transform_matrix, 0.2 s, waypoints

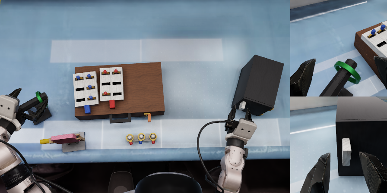R 287 -269 92, 93 -31 -21, -32 -95 -1, 37. L 315 365 155, 82 -32 -47, -36 -93 0, 84. Camera 98 33 940, 27 0 -96, 0 -100 0
right matrix: 0.194 -0.321 0.927 0.287 -0.079 -0.947 -0.311 -0.269 0.978 -0.013 -0.209 0.092; gripper: 0.037
left matrix: 0.439 -0.364 0.822 0.315 -0.172 -0.932 -0.320 0.365 0.882 0.000 -0.471 0.155; gripper: 0.084

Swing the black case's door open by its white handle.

right matrix: 0.190 -0.322 0.927 0.295 -0.073 -0.947 -0.314 -0.274 0.979 -0.008 -0.204 0.091; gripper: 0.036
left matrix: 0.441 -0.363 0.821 0.315 -0.171 -0.932 -0.320 0.365 0.881 0.001 -0.473 0.155
